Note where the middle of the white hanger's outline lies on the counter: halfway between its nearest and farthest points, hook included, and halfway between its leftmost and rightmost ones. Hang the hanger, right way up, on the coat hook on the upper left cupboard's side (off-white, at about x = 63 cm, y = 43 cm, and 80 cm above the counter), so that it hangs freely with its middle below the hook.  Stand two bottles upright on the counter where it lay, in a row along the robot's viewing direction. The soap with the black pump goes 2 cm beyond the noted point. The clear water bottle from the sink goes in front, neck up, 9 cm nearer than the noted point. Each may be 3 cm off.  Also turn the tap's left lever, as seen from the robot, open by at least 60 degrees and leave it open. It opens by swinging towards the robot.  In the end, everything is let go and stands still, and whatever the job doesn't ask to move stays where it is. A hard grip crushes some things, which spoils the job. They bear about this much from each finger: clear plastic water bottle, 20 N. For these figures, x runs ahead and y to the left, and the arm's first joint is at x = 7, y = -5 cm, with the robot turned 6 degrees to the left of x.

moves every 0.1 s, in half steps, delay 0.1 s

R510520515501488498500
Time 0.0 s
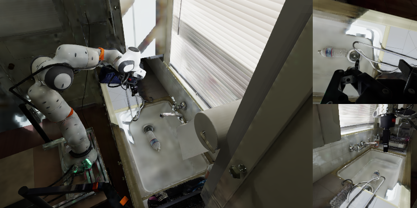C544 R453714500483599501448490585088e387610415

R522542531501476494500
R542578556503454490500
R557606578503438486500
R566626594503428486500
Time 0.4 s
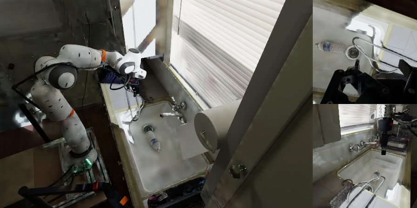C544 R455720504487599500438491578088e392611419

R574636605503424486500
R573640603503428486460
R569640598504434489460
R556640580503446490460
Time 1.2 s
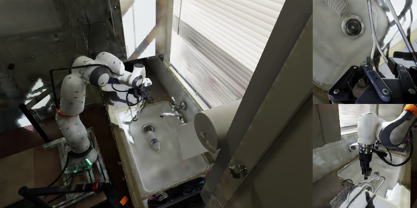C544 R469761523498600500406498533041e419626441

R520532518500492496492
R519504515500494496500
R517492514500496496500
R515490511
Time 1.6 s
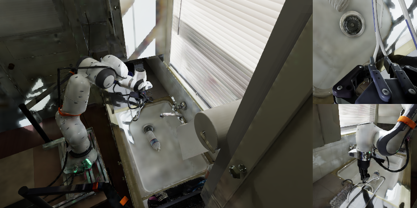C544 R470768525498600500405498530028e423630445

R512494507
R510496503
R504498500
hold
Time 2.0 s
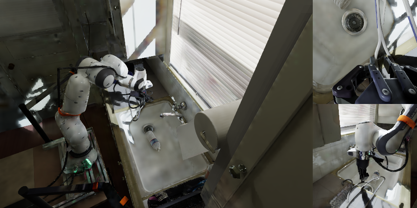C544 R471767526500600500404500529028e422630445

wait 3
R501506498
R502512501
R502514501
R503518504
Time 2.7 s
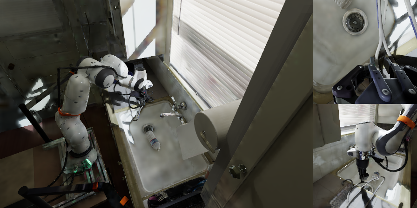C544 R471768526500600499404500529028e423631446

R504520505
R503518506
R503518506
R503520506
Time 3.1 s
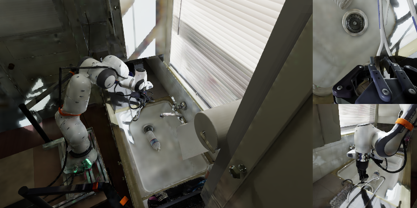C544 R472770525499600499404500528028e424632446

R503518506
R504518509
R504520509
R503518511
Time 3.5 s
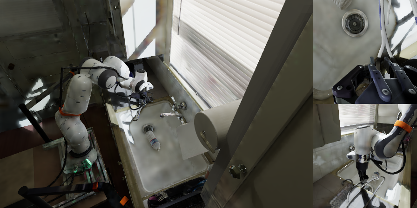C544 R472772525499600498404499528028e424633447

R503514511
R504508509
R504504509
R504502509
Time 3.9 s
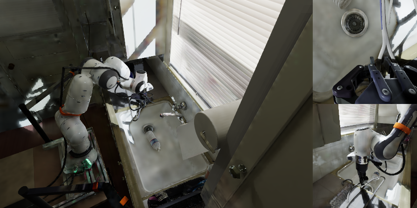C544 R472774525499600498404499528028e425634448

R502502508
R501502507
R500502504
hold
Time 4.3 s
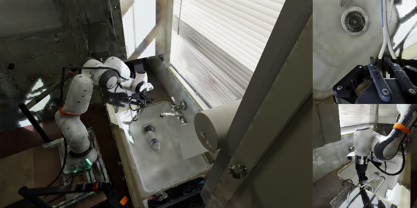C544 R472774526499600499404500528028e425634448

hold
hold
hold
hold
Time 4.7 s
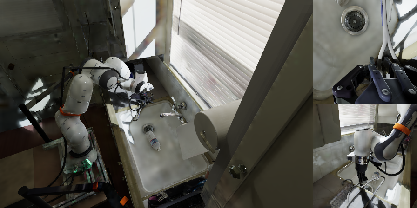C544 R472774527500600500404500529028e425634448

R499500497500498500471
R499500497500498500471
R499500497500498500474
R499500497500498500483
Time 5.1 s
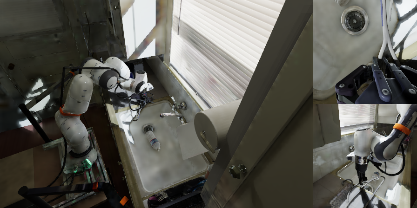C544 R472774527500600499404500529013e425634448

R499500497500498500491
R499500497500498500491
R499500497500498500491
hold
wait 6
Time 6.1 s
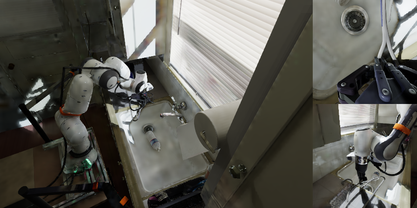C544 R472774527500600500404500528008e425634448

hold
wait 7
R500472496
R501444494
R505394498504490497491
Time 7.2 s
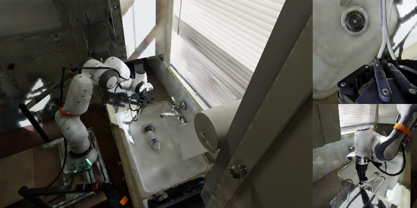C544 R472774526500600499404500527008e425633448

R508348502505480496491
R509316509508466490491
R506302515510454487491
R502302517513446484491
